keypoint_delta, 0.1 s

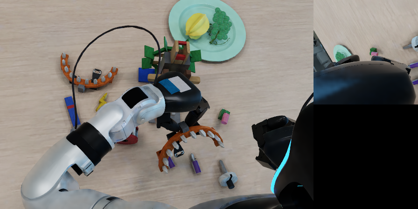R 342 547 208, 21 79 58, -38 61 -69, 22, tips -33 71 132, -34 98 125, -59 42 53. L 160 570 227, 30 87 -38, 90 -14 41, 13, tips 23 74 116, 24 95 119, 54 44 49. Camera 728, 17 89 42, 98 -19 0

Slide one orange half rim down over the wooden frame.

R538499506501496506497503496t500500500i500499500 L505482511473513512495510526i500500500
